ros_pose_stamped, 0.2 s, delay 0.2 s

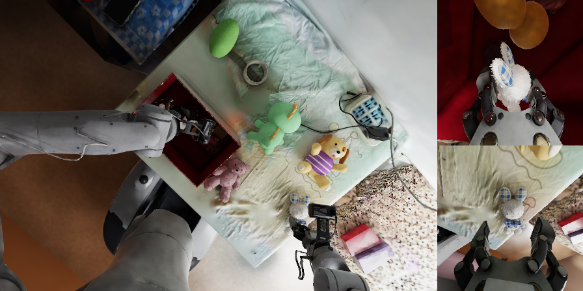R 287 -341 95, 15 9 -98, 38 -92 -2, 91. L 345 172 44, 6 -8 -99, -97 -22 -4, 56. Camera 462 99 810, -15 -10 -98, 52 -85 1
right_pose: {position: {x: 0.2874, y: -0.3414, z: 0.0949}, orientation: {x: -0.977, y: -0.192, z: -0.084, w: 0.028}}
right_gripper: {position: 0.0914}
left_pose: {position: {x: 0.3448, y: 0.1718, z: 0.0437}, orientation: {x: 0.781, y: -0.622, z: 0.049, w: 0.015}}
left_gripper: {position: 0.0563}

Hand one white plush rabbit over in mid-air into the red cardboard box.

right_pose: {position: {x: 0.2872, y: -0.3416, z: 0.0950}, orientation: {x: -0.977, y: -0.192, z: -0.084, w: 0.029}}
right_gripper: {position: 0.0907}
left_pose: {position: {x: 0.3421, y: 0.1728, z: 0.0370}, orientation: {x: 0.777, y: -0.627, z: 0.045, w: 0.015}}
left_gripper: {position: 0.0789}
